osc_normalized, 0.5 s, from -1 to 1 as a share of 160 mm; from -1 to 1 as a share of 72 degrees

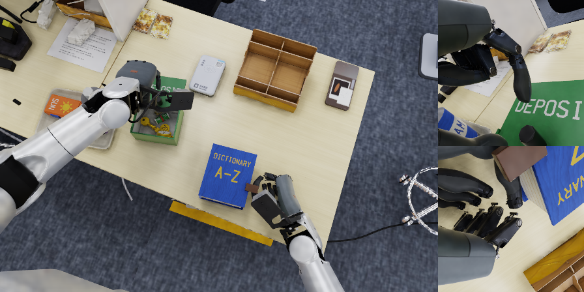R 341 -56 47, -10 85 -52, 97 19 12, 0, tips 22 91 49, 6 125 123, -22 86 78, -43 102 81, -63 119 75. L 502 260 111, 0 1 -100, -99 -13 0, 37, tips 20 -59 61, 15 -141 138, -18 -102 59, -38 -117 64, -56 -130 67. Camera 195 -10 851, 28 9 -96, 29 -96 0

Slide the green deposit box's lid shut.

[-0.001, -0.127, 0.002, 0.000, 0.000, 0.000, 1.00, 0.000, 0.000, 0.000, 0.000, 0.000, 0.000, 0.000, 0.000, 0.000, 0.000, 0.000, 0.000, 0.000, 0.000, 0.000, 0.001, -0.001, -0.133, -0.001, 0.001, 0.000, 0.11, 0.000, 0.000, 0.000, 0.000, 0.000, 0.000, 0.000, 0.000, 0.000, 0.000, 0.000, 0.000, 0.000, 0.000, 0.000]
